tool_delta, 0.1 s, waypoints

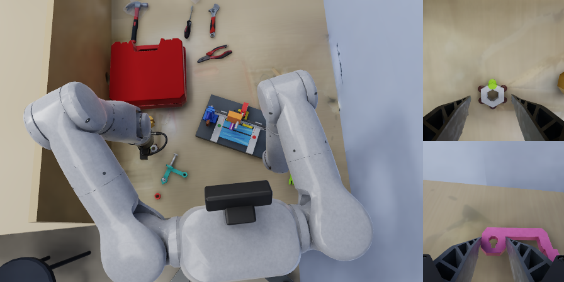R 407 1017 247, 74 66 12, 14 2 -99, 26. L -233 1018 295, 0 100 1, -3 -1 100, 45. Camera 1057, 0 95 30, 100 0 0

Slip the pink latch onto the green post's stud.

R498489485497476510474 L499500500500500500501
